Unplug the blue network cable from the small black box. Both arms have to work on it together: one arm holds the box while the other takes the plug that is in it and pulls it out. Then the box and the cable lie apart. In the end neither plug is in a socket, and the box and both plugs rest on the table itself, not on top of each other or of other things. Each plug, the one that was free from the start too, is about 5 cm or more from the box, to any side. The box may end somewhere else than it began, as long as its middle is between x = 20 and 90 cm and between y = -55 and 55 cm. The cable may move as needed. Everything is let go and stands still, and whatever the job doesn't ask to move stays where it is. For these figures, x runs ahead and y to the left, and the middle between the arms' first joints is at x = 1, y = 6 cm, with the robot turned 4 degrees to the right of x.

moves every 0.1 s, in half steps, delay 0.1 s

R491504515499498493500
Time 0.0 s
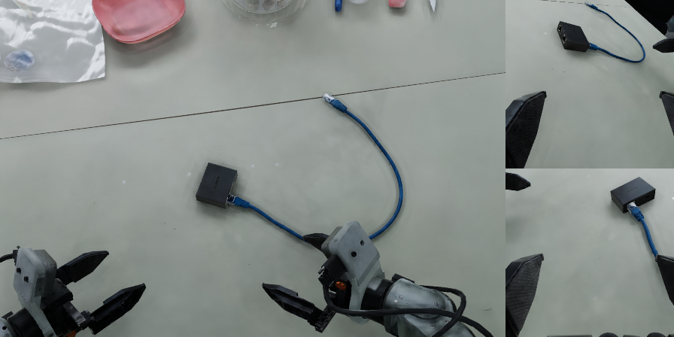C565 R504669298422542547560528575085e552653234 L454668294573527563567454442086e421659222

R482510528500496487500
R470518545497492477500
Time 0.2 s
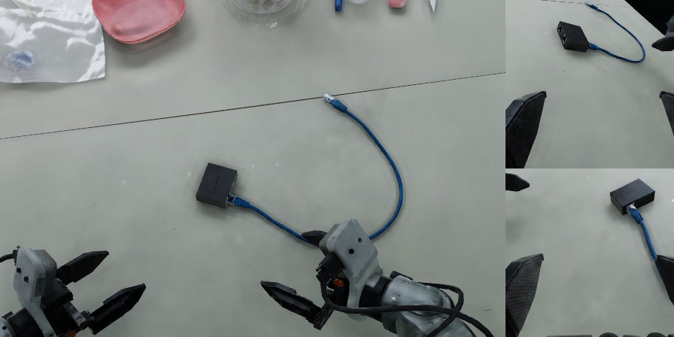C565 R503668300422543546560527576085e552652236 L454668294573527563567454442086e421659222

R465528555494490471500
R471528544494492474500
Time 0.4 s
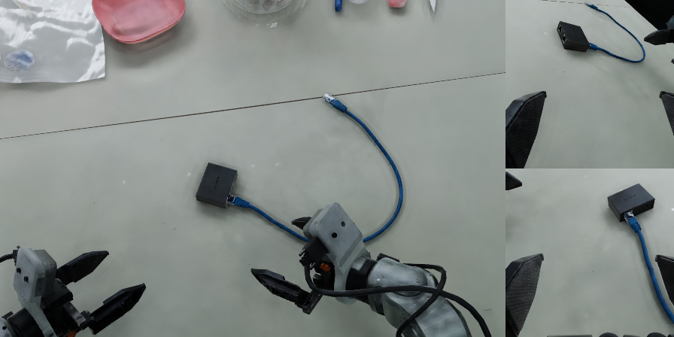C565 R499669304424547544559522578085e550652242 L454668294573527563567454442086e421659222

R474534544493494472500
R468532549493494472500
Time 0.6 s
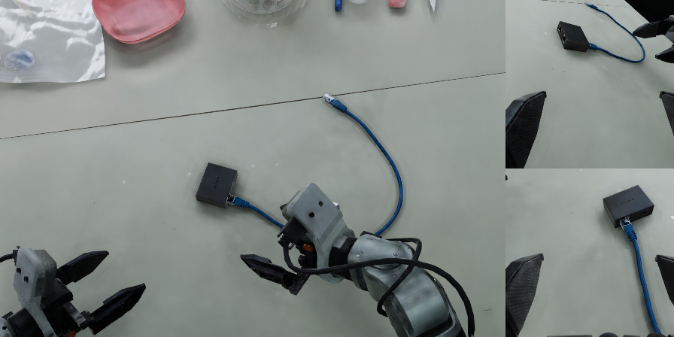C565 R497671309427554541558518579085e548650250 L454668294573527563567454442086e421659222

R473526546495494475500
R475530546494494474500
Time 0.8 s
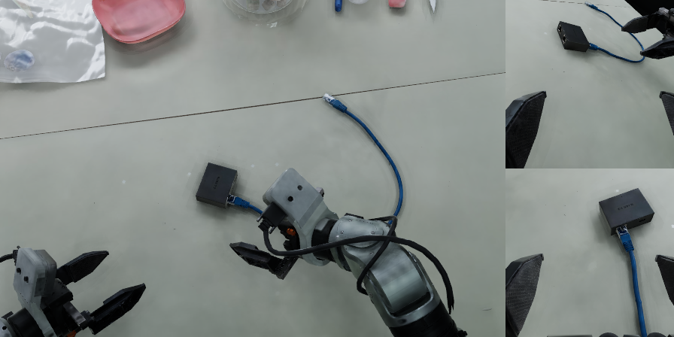C565 R493673313430560539557515581085e545648256 L454668294573527563567454442086e421659222

R474526547496494473500
R472520548497492474500
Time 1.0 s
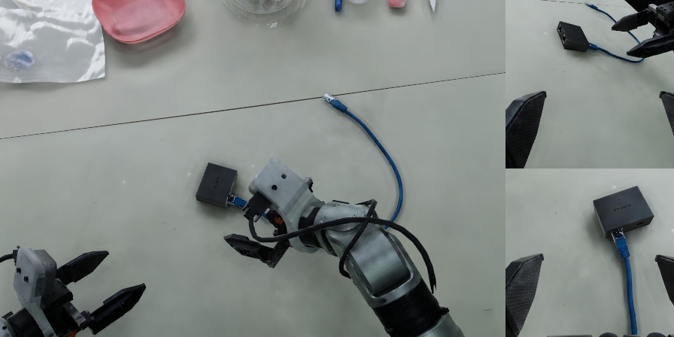C565 R491675317434565537557512582085e541646261 L454668294573527563567454442086e421659222

R490518529496496483500
R492514525499498486500
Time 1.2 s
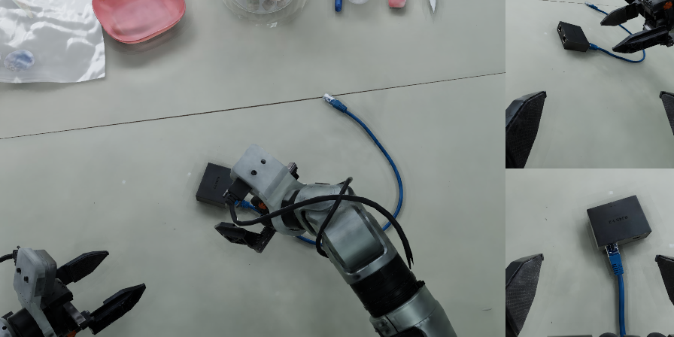C565 R488677321437570534555509583085e537644266 L454668294573527563567454442086e421659222

R487506526501496489500
R483500530503496487500
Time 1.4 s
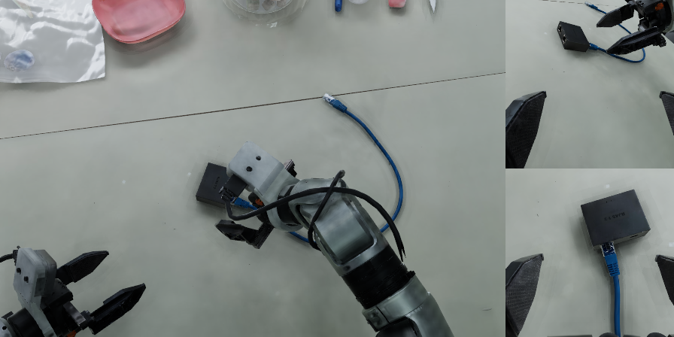C565 R487678322440573533555508583085e535642268 L454668294573527563567454442086e421659222

R490502526501496489500
R491500520501496492500
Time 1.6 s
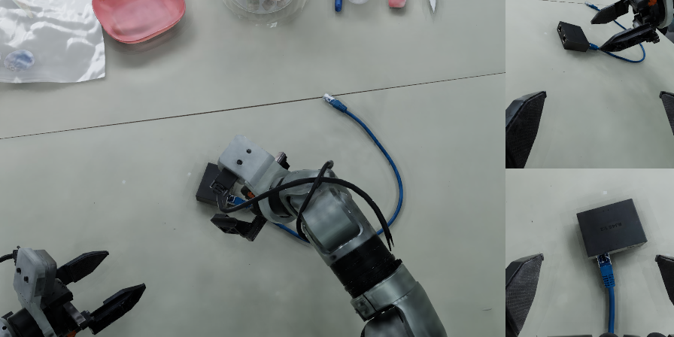C565 R486679325442575532554506584085e532641270 L454668294573527563567454442086e421659222

R492498519502498493500
R490496519502498493500
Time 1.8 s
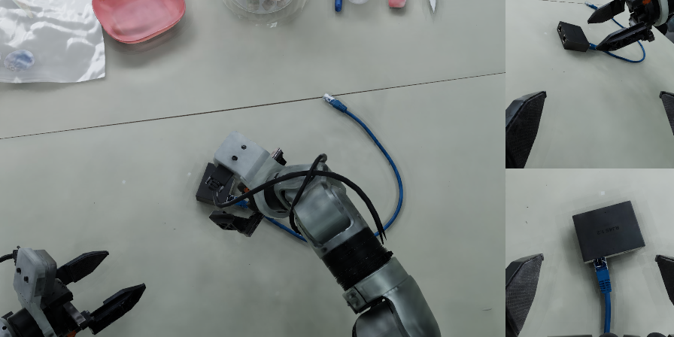C565 R486680326444576531554505584085e530639271 L454668294573527563567454442086e421659222

R488496520502496493500
R490496519504496492500
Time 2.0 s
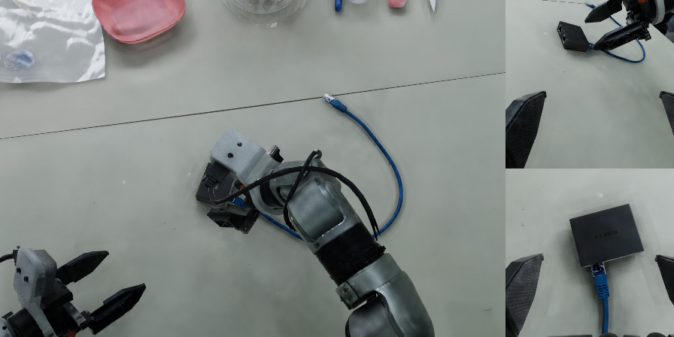C565 R485680327445577531553505584085e528638272 L454668294573527563567454442086e421659222

R496494514503498495500
R498492510
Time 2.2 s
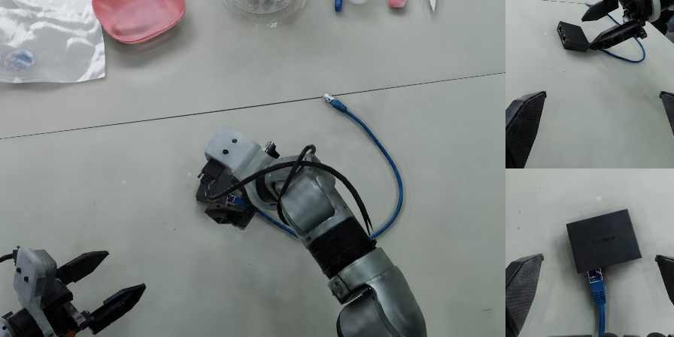C565 R484681328446578530553504585085e526637273 L454668294573527563567454442086e421659222

R496488508
R495486507
